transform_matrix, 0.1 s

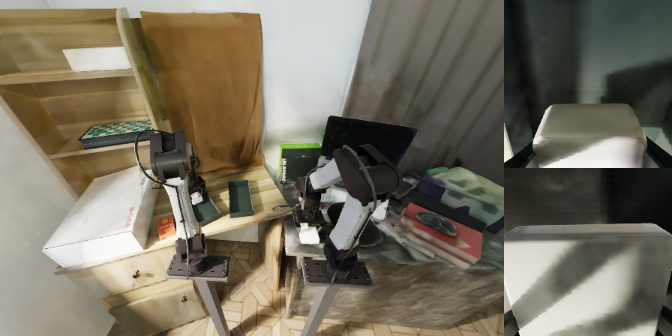R 179 -175 -17, -7 -2 -100, 3 -100 2, 72. L 298 326 40, -7 -3 -100, 66 -75 -3, 49. Camera -323 7 652, 82 7 -57, 6 -100 -3
right matrix: 0.997 0.025 -0.066 0.179 0.024 -0.999 -0.022 -0.175 -0.067 0.021 -0.998 -0.017; gripper: 0.072
left matrix: 0.752 0.656 -0.071 0.298 0.656 -0.755 -0.028 0.326 -0.072 -0.026 -0.997 0.040; gripper: 0.049

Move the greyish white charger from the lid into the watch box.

right matrix: 0.999 0.033 0.009 0.194 0.033 -0.999 -0.001 -0.175 0.009 0.001 -1.000 0.035; gripper: 0.066
left matrix: 0.808 0.589 0.014 0.327 0.589 -0.808 -0.008 0.298 0.006 0.015 -1.000 0.080; gripper: 0.043
